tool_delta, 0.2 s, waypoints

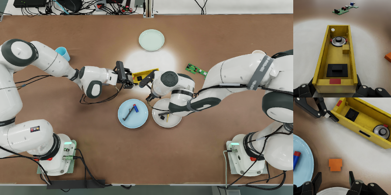R 28 979 384, -18 97 18, 71 0 70, 56. L -83 1037 520, 78 60 18, 22 1 -98, 71. Camera 1055, -1 94 35, 100 1 0

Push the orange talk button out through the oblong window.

R515496531500499501499 L493504505499499500460
